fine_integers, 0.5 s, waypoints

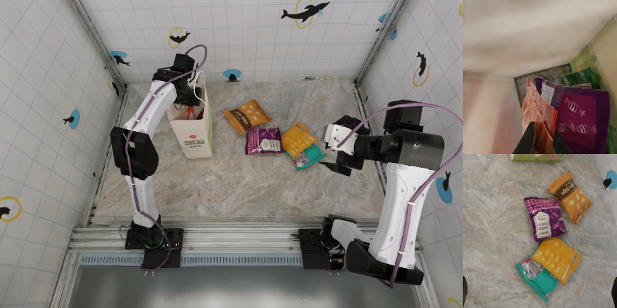R 182 -237 349, 49 53 -69, 87 -26 42, 96. L 483 184 191, 46 -4 -89, -16 -99 -4, 8. Camera -174 0 943, 49 3 -87, 1 -100 -3
18208,-23667,34886,-21165,-18684,-11943,9577,48345,18352,19126,30345,-2638,7509,753

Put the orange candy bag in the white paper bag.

18208,-23667,34886,-21165,-18689,-11960,9580,47552,18865,17754,30457,-2561,7806,0
